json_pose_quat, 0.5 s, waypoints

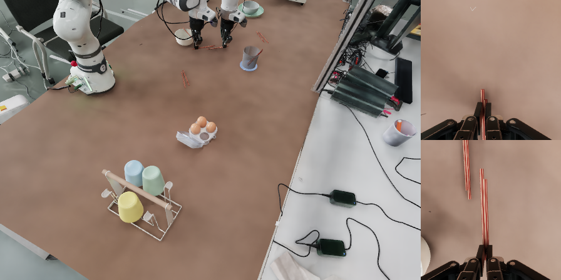R 290 -72 63, 1 -1 -100, 71 -71 1, 8. L 400 78 25, 0 -1 -100, 71 -70 1, 8. Camera 848 -1139 871, -21 54 -82, 89 44 6
{"right": {"position": [0.290, -0.072, 0.063], "rotation": [0.005, 0.924, 0.382, 0.002], "gripper": 0.008}, "left": {"position": [0.400, 0.078, 0.025], "rotation": [0.005, 0.923, 0.385, -0.001], "gripper": 0.008}}

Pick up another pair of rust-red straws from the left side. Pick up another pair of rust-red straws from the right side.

{"right": {"position": [0.289, -0.068, 0.062], "rotation": [0.002, 0.924, 0.382, 0.000]}, "left": {"position": [0.406, 0.076, 0.018], "rotation": [-0.002, 0.923, 0.385, -0.001], "gripper": 0.007}}
